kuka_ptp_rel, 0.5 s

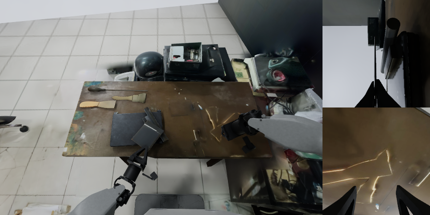R joints -52 -65 91 112 78 42 38, 437 -251 88, 18 7 -98, -39 92 0, 51. L joints -17 47 -47 -103 -57 21 -35, 358 133 76, 90 -43 -2, -2 1 -100, 2. Torso joints -184. Base. Head 0 60. Camera 162 58 799, 49 1 -87, 1 -100 0

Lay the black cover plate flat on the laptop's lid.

R: GRIP(52.3)
L: PTP_REL {A1 -4.81, A2 1.34, A3 6.09, A4 3.09, A5 6.28, A6 0.77, A7 -5.62}
L: GRIP(0.0)
